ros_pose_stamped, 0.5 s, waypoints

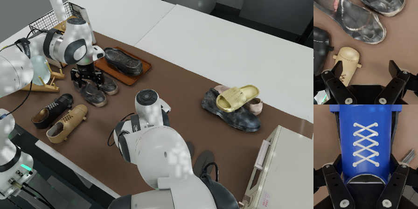R 413 -94 73, 16 9 -98, 50 -87 1, 72. L 434 272 145, -11 2 -99, 43 -90 -6, 87. Camera -6 -375 965, 51 31 -80, 52 -85 1
right_pose: {position: {x: 0.4131, y: -0.0936, z: 0.0733}, orientation: {x: -0.962, y: -0.258, z: -0.090, w: 0.021}}
right_gripper: {position: 0.0724}
left_pose: {position: {x: 0.4341, y: 0.2717, z: 0.1453}, orientation: {x: -0.973, y: -0.224, z: 0.053, w: 0.021}}
left_gripper: {position: 0.0873}

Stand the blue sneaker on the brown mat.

right_pose: {position: {x: 0.3661, y: -0.0354, z: 0.0710}, orientation: {x: -0.988, y: -0.114, z: -0.104, w: 0.007}}
right_gripper: {position: 0.0325}
left_pose: {position: {x: 0.3492, y: 0.2738, z: 0.1394}, orientation: {x: -0.992, y: -0.085, z: 0.096, w: -0.001}}
left_gripper: {position: 0.0876}
